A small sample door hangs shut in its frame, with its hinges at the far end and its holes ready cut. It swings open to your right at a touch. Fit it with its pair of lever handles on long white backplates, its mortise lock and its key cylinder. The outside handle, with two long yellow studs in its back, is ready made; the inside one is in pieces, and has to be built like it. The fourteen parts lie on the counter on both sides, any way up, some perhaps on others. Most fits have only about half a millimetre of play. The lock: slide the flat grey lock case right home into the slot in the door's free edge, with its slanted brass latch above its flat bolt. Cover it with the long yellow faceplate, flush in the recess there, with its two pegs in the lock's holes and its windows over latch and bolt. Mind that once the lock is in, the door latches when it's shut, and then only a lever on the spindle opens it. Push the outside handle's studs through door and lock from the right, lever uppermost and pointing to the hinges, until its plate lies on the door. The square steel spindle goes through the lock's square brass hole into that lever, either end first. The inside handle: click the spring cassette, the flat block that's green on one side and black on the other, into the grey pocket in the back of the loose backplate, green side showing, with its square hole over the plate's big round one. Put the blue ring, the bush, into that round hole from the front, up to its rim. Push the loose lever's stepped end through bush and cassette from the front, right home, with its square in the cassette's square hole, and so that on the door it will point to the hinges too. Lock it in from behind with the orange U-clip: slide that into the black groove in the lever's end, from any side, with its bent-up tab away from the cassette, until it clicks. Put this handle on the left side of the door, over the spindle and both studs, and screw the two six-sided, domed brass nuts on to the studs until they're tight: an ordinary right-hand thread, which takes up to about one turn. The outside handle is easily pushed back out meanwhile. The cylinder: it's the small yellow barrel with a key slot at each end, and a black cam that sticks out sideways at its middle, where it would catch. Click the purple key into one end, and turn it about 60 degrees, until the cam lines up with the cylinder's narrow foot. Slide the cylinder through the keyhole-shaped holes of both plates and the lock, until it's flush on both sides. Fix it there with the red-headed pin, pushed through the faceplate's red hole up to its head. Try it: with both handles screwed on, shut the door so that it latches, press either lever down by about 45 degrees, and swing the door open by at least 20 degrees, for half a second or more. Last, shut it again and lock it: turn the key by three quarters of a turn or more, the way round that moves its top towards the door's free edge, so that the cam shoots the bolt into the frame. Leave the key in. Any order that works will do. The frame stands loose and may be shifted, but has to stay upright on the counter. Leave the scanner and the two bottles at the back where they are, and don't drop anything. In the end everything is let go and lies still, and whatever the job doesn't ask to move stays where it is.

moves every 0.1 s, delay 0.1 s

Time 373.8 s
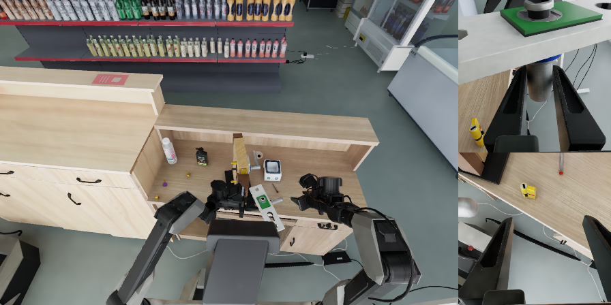C549 R572693359470572563591501542056 L530688345599499488488501401020

R533527506498503499495
R532527506497502500500
R533527506497502500500
R534526507498502500500
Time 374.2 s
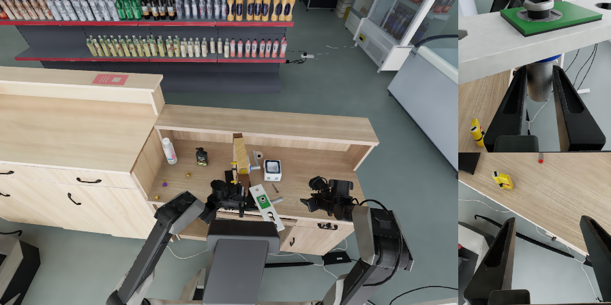C549 R582700360471573562591501542053 L530687345599499488488501401020

R533525507498502500500
R533526508498503499500
R533526508498503499500
R532526506
